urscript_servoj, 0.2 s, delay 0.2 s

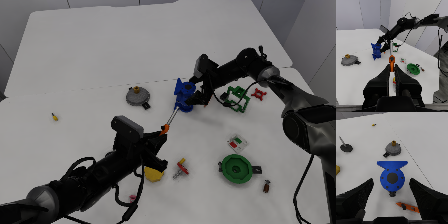R joints 7 144 -123 47 60 -84, 540 -91 93, 21 68 -70, 95 -30 -1, 89. L joints -38 88 -34 20 -32 -22, 313 30 189, 63 -70 -34, -69 -70 16, 9. Camera 14 44 688, 60 -6 -80, -10 -99 0
servoj([0.1182, 2.5074, -2.1460, 0.8116, 1.0544, -1.4674]) # right
rq_move(27) # right
servoj([-0.6633, 1.5392, -0.5925, 0.3508, -0.5649, -0.3783]) # left
rq_move(231) # left

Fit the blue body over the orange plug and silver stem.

servoj([0.1118, 2.5079, -2.1346, 0.8098, 1.0404, -1.4806]) # right
rq_move(25) # right
rq_move(255) # left
